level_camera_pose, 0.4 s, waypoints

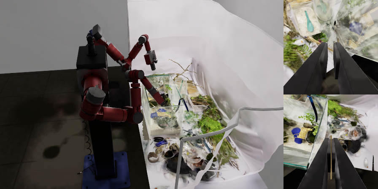R 132 975 1322, 52 85 10, 34 -9 -94, 1. L 102 1041 1922, 27 93 -24, -36 -14 -92, 9. Camera 1308, 0 56 83, 100 0 0
R533744580552585510534491406001 L526760730527593476464486408009

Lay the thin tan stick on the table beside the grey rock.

R531756549539592504519496402000 L527750699509595469438481424028
